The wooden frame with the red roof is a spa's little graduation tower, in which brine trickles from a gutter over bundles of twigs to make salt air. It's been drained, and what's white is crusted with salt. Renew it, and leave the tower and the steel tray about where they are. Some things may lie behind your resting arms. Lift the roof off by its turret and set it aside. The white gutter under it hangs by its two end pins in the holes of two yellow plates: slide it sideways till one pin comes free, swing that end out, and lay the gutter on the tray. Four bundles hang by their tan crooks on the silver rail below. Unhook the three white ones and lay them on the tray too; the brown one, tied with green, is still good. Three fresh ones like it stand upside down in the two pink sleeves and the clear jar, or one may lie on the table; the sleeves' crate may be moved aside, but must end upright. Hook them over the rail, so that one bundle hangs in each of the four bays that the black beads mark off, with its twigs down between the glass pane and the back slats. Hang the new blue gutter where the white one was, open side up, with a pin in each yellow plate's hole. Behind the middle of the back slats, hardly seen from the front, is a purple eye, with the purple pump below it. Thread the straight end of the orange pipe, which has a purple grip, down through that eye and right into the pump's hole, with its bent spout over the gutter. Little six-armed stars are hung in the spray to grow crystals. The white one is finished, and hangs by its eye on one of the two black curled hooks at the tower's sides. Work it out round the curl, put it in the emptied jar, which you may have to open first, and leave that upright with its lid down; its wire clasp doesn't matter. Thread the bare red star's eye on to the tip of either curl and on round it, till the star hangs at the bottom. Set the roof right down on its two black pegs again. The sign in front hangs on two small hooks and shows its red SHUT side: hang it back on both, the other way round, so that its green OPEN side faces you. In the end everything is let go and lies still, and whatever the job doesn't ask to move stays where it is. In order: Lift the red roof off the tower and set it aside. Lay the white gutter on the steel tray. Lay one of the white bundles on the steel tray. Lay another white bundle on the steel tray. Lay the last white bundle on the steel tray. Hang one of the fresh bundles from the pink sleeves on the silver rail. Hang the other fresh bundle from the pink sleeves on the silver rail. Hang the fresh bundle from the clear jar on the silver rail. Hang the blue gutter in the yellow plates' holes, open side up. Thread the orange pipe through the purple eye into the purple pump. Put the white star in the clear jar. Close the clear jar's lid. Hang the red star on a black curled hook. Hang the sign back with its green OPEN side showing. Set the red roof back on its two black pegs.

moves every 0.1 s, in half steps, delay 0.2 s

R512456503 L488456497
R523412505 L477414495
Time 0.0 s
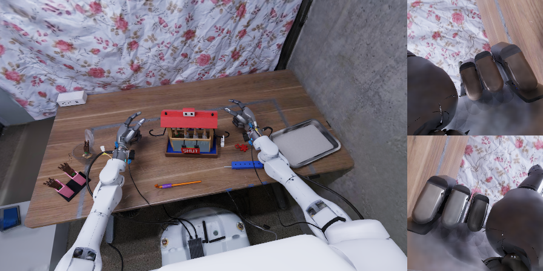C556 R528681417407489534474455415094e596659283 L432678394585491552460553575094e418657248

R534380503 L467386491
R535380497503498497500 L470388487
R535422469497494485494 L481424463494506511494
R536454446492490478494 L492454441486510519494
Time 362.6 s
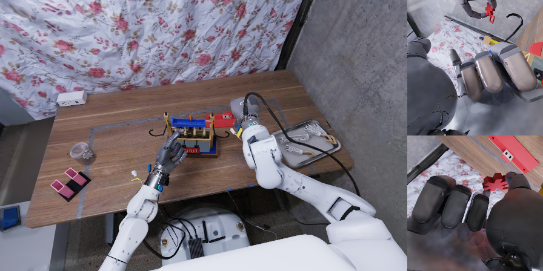C556 R531649376520586547490550414034e599655284 L480647354571433523528556578031e428662215

R460504459499500496490
R464508470501496496490
R473514476501496494490e462512449
R476514480e454514439
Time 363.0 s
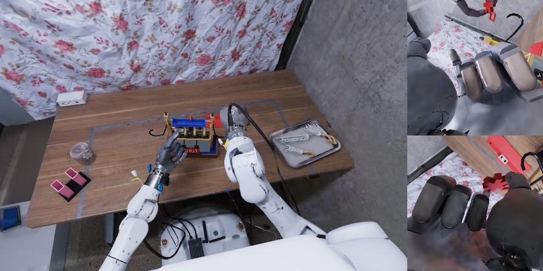C556 R525650368526585546491550414034e579668268 L480646354571433523528556578031e428662215

R483516482498500500490
R493514492
R495512497e475504456
R498512500e467502446
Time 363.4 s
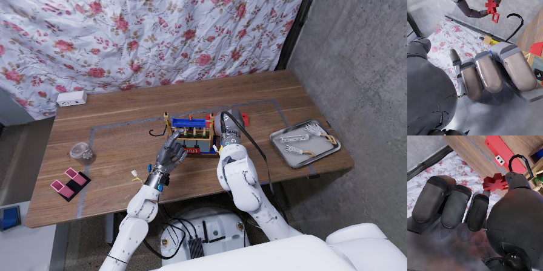C556 R522653366528584547493550414034e573669260 L480646354571433523528556578031e428662215

R501518496
R502516498
R502512500e477498462
R502504500e476498468
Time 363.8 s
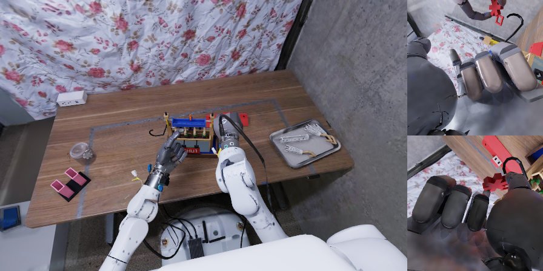C556 R521656365528584547494550414034e569670253 L480646354571433523528556578031e428662215

R501504496
hold
R500496502
R502496502
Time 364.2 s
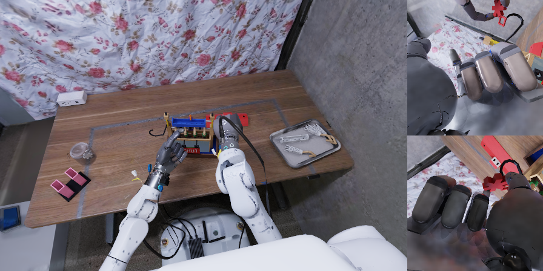C556 R522658365528584547493550414034e567669250 L480646354571433523528556578031e428662215

R502496502
R500494500
R500494500
R500494500
R500494500
R500494500
R500494502
R500496502
R500496500
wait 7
R504502501
R508506502504502501490
R512508501e495496466
R513514499502502500490e492496463
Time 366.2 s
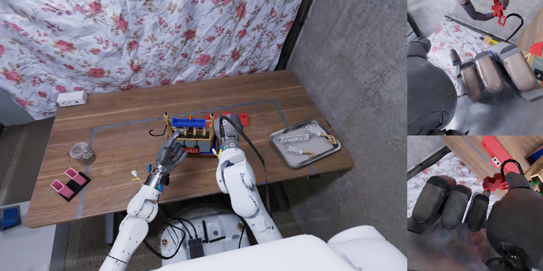C556 R522656366527583548492552415034e567669248 L480646354571433523528556578031e428662215

R515516497
R517514498
R516510499
R516506499
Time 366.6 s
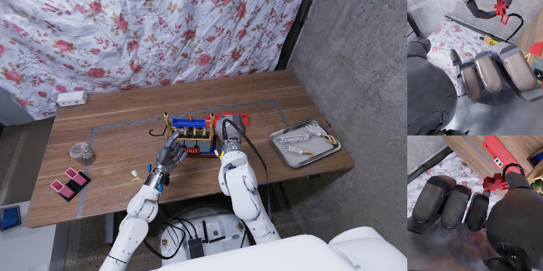C556 R524659365527583549492552415034e567669244 L480646354571433523528556578031e428662215

R516506499500500502490e498498483
R516504499497500505490e496496481
R516508499493500513490
R514506503494500517490
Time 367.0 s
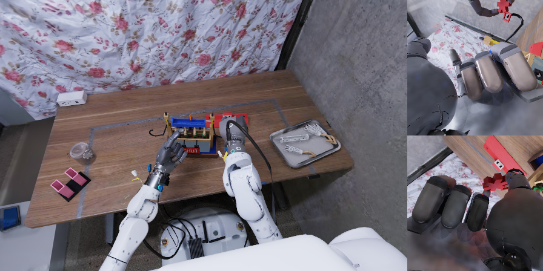C556 R527660365525584548491552415034e568669242 L480646354571433523528556578031e428662215

R516506503494500517490
R516506503492500517490
R518504504492500517490
R518506504492500517490
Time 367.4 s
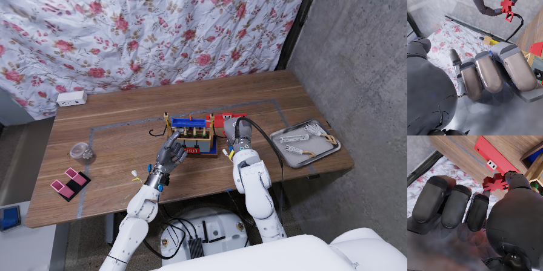C556 R528661366513589544486545412034e568668240 L480646354571433523528556578031e428662215

R520508504492500517490
R520508504492500517490
R520508502492502517490
R518508502492502517490e493498492
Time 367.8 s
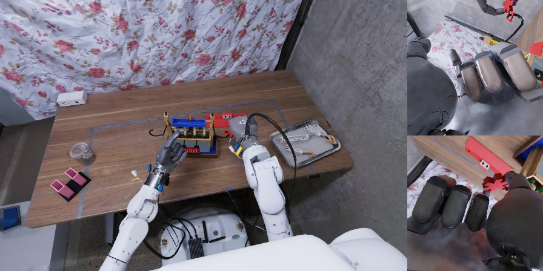C556 R529662366500592539482538409034e568668240 L480646354571433523528556578031e428662215

R514506503496500509490
R512504503
R506502501
hold
